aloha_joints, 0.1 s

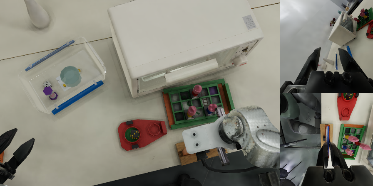R joints -80 -93 57 -44 42 55 63, 182 -153 113, -5 24 -97, 100 4 -4, 4. L joints -6 67 9 23 -35 -71 -47, 259 225 207, 61 -79 5, -33 -31 -89, 43. Camera 142 16 819, 25 -5 -97, -21 -98 0
[-0.113, 1.178, 0.161, 0.406, -0.613, -1.234, -0.827, 0.53, -1.392, -1.626, 0.995, -0.760, 0.740, 0.967, 1.107, 0.05]

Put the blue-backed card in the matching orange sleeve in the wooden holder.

[-0.113, 1.178, 0.161, 0.406, -0.613, -1.234, -0.827, 0.54, -1.395, -1.626, 0.994, -0.759, 0.738, 0.967, 1.113, 0.00]
